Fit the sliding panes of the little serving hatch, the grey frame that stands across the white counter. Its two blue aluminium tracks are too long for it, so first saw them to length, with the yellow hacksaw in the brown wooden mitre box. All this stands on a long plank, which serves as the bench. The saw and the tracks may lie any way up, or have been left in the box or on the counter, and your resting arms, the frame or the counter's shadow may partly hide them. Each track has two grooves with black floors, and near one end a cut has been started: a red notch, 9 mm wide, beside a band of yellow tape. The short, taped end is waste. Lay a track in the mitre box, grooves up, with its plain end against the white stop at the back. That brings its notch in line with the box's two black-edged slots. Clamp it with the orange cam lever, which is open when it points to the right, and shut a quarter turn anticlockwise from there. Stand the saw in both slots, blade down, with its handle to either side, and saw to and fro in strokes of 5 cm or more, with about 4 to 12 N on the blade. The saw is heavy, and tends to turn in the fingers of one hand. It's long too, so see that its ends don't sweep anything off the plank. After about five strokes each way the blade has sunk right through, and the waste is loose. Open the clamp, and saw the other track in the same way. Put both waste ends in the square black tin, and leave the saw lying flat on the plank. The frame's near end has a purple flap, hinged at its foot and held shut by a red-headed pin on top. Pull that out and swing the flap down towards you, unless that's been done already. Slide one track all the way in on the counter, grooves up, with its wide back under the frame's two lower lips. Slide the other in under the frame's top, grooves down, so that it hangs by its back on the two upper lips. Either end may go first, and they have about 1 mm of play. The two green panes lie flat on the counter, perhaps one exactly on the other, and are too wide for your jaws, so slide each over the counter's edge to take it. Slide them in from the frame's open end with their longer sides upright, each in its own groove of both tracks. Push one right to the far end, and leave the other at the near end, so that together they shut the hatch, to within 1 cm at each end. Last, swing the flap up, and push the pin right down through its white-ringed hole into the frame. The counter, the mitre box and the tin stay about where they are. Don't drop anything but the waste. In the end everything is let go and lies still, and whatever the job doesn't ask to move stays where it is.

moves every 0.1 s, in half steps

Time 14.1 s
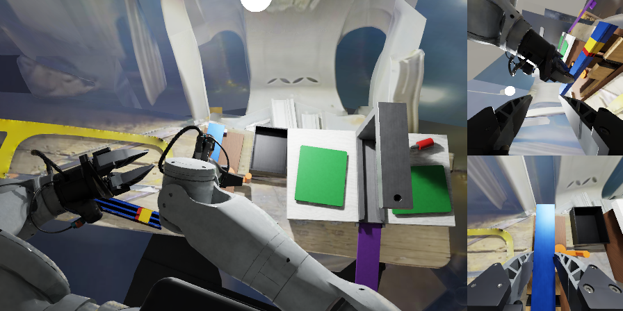C573 R490729311508591541598500482034e544656235 L463707311592502538506598479048e399638246

R500496498 L503496504
hold
hold
hold
R508492490499500516490
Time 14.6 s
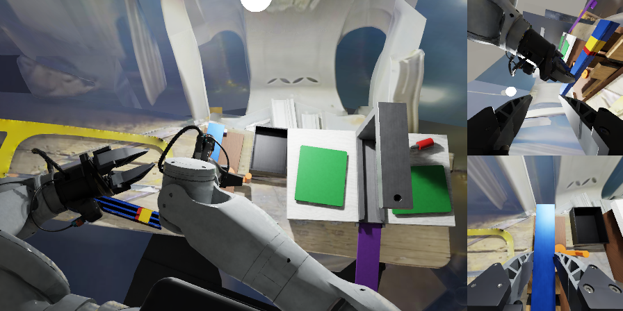C573 R489728311505591541598502482034e546656234 L463707311593502538507598480048e399638247

R517484482500500531490
R529480482501502535490
R524480479501502536490
R525480481501502536490
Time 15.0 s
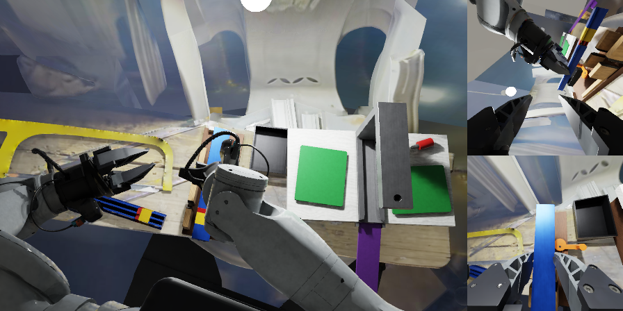C573 R492724307481589542594528482034e560658226 L463707311593501538507598480048e399638247

R526482478499504535490
R529480480501504535490
R526480478501502535490
R528482478499502535490e546488446
